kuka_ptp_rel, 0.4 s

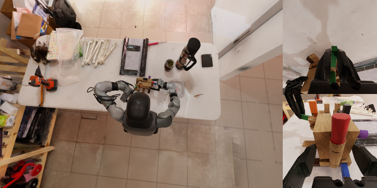R joints -51 -35 47 54 46 -33 73, 299 -55 77, 9 96 -26, 100 -9 1, 66. L joints -115 65 -118 -29 38 -35 -41, 196 103 82, 9 -8 -99, 53 85 -2, 11. Camera -8 -13 1044, 21 3 -98, 12 -99 -1

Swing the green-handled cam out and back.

R: PTP_REL {A1 0.00, A2 0.01, A3 0.00, A4 0.00, A5 -0.08, A6 0.01, A7 -0.17}
R: GRIP(56.2)
L: PTP_REL {A1 5.57, A2 -7.73, A3 5.48, A4 -10.26, A5 -18.32, A6 39.63, A7 -13.74}
L: GRIP(0.0)
